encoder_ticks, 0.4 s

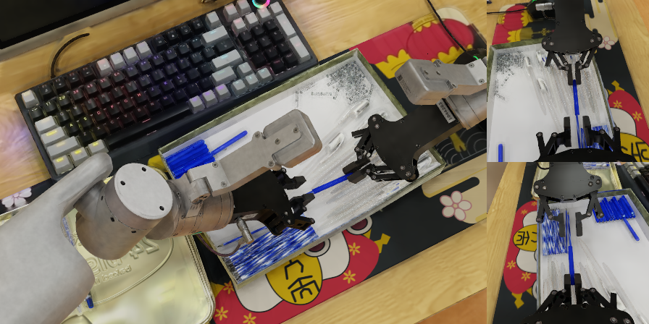R joints 38 59 -60 -74 40 -14 70, 385 -193 47, -2 87 -50, 100 2 -1, 5. L joints -65 28 92 -89 -50 21 -25, 385 -114 62, 3 -77 -64, -100 -3 -2, 16. Camera 136 67 828, 37 -16 -91, -40 -91 0
2479,2716,1367,1207,2509,1889,2845,5,1310,2364,3098,1034,1475,2290,1761,16

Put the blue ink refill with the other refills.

2479,2716,1367,1207,2509,1889,2845,0,1322,2355,3105,1054,1483,2274,1761,14
